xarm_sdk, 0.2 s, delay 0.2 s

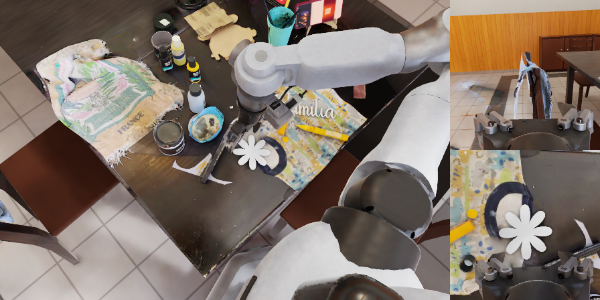R 288 -323 38, 2 11 -99, 25 96 11, 89. L 538 329 180, 93 -27 -25, -28 -96 0, 90. Camera 137 9 876, 20 -32 -93, -85 -52 0
right.set_servo_cartesian([288.1, -323.2, 37.8, 173.6, -0.3, 165.3])
right.set_gripper_position(842)
left.set_servo_cartesian([538.5, 329.1, 180.0, -178.9, -75.5, -17.3])
left.set_gripper_position(850)

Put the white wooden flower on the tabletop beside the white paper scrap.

right.set_servo_cartesian([288.3, -324.2, 36.5, 174.3, -0.1, 166.2])
right.set_gripper_position(848)
